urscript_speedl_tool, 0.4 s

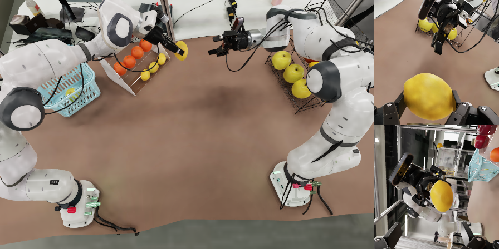R 93 751 709, -96 -10 -28, -13 98 11, 89. L -47 753 694, 74 67 1, 36 -39 -85, 71. Camera 1158, -2 92 40, 100 2 0

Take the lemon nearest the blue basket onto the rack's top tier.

speedl(in_tool([0.002, 0.004, 0.075, 0.07, 0.00, -0.02]), a=5) # right
rq_move(0) # right
speedl(in_tool([0.055, 0.034, 0.044, -0.05, 0.21, -0.07]), a=5) # left
rq_move(165) # left
